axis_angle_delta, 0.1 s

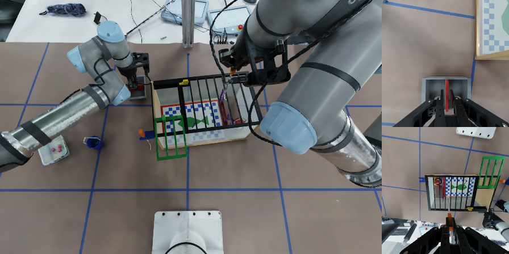R 516 -143 396, 31 4 -95, -13 99 0, 12. L 689 245 47, 0 0 -100, -99 -12 0, 21. Camera 186 -8 796, 35 -2 -94, -1 -100 1

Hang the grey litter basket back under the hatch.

right position: 0.0 0.0 0.2; rotation: 0.91 0.41 -0.07 0.1; gripper: 0.0
left position: 0.0 0.0 -0.2; rotation: 0.24 -0.27 -0.93 0.1; gripper: 2.1
